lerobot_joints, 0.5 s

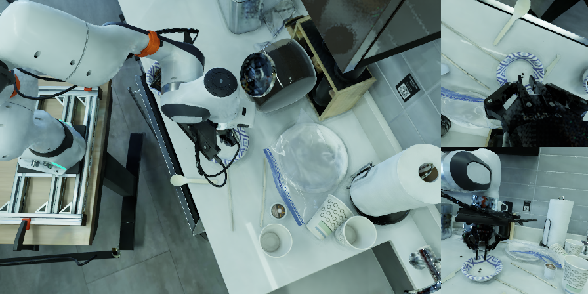R joints -1 6 2 -132 0 139 -39, 521 13 78, -1 0 -100, -65 76 0, 26. Camera 533 -333 1071, -1 30 -95, 100 2 0
{"j1.pos": -0.8, "j2.pos": 6.0, "j3.pos": 2.1, "j4.pos": -131.9, "j5.pos": -0.5, "j6.pos": 138.6, "j7.pos": -38.9, "grip.pos": 30}

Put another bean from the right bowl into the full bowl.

{"j1.pos": -0.1, "j2.pos": 5.9, "j3.pos": 1.7, "j4.pos": -132.0, "j5.pos": 0.2, "j6.pos": 139.0, "j7.pos": -39.0, "grip.pos": 30}
